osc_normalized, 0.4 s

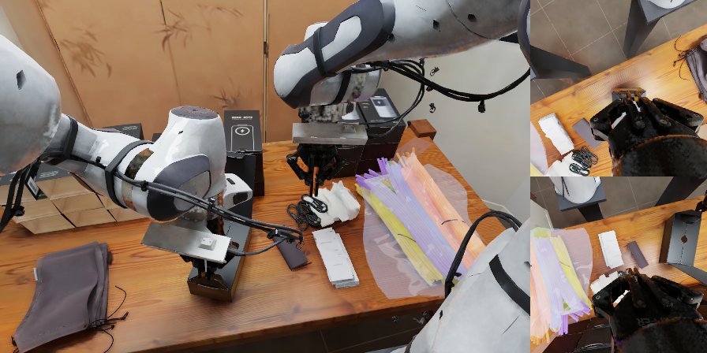R 381 -194 157, -32 7 -94, 19 98 1, 8. L 248 60 103, -19 8 -98, 38 93 1, 15. Camera -117 6 720, 70 -12 -70, -17 -99 0

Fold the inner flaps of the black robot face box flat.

[0.214, 0.115, 0.170, 0.018, 0.086, -0.154, 1.00, -0.151, 0.063, -0.059, 0.039, 0.080, 0.005, 0.68]
